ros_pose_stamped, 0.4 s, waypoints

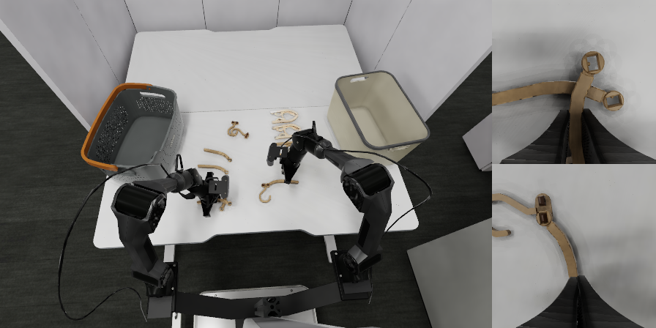R 340 -131 74, -1 16 -99, 95 -29 -5, 0. L 263 131 26, 4 -32 -95, -99 9 -7, 10. Camera -117 46 993, 48 -3 -88, -6 -100 0
right_pose: {position: {x: 0.3401, y: -0.1315, z: 0.0743}, orientation: {x: -0.803, y: -0.591, z: -0.043, w: 0.065}}
right_gripper: {position: 0.0000}
left_pose: {position: {x: 0.2629, y: 0.1306, z: 0.0264}, orientation: {x: 0.660, y: -0.734, z: 0.132, w: 0.094}}
left_gripper: {position: 0.0102}

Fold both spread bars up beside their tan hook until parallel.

right_pose: {position: {x: 0.3445, y: -0.1574, z: 0.0720}, orientation: {x: -0.896, y: -0.441, z: -0.041, w: 0.042}}
left_pose: {position: {x: 0.2685, y: 0.1244, z: 0.0674}, orientation: {x: 0.659, y: -0.734, z: 0.131, w: 0.096}}
left_gripper: {position: 0.0000}
